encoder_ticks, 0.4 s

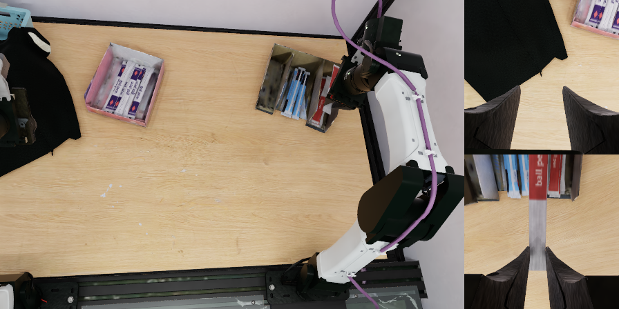R joints -9 107 98 -57 1 16, 412 -369 181, 42 -8 -90, -41 -91 -11, 17. L joints 1 68 56 -31 2 1, 329 305 204, 75 -1 -66, -1 -100 0, 47. Camera 2 0 853, 37 -16 -92, -6 -99 15
1941,3263,3168,1399,2061,2226,17,2059,2820,2689,1699,2068,2054,47

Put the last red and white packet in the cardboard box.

1885,3337,3178,1493,2010,2198,1,2059,2820,2689,1699,2068,2054,48
